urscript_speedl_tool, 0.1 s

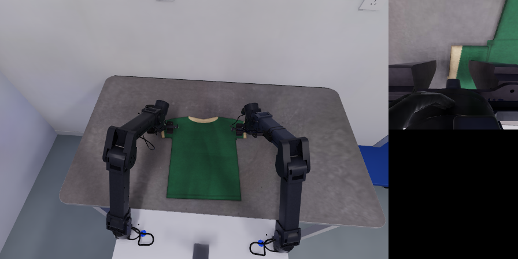R 269 953 615, 1 93 36, -100 1 0, 50. L -157 951 622, -1 94 33, -100 -1 1, 49. Camera 972, 1 83 55, 100 -1 0

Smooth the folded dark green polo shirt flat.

speedl(in_tool([-0.001, 0.005, 0.017, 0.00, 0.00, 0.00]), a=5) # right
rq_move(111) # right
speedl(in_tool([0.001, -0.001, 0.018, 0.00, 0.00, 0.00]), a=5) # left
rq_move(109) # left
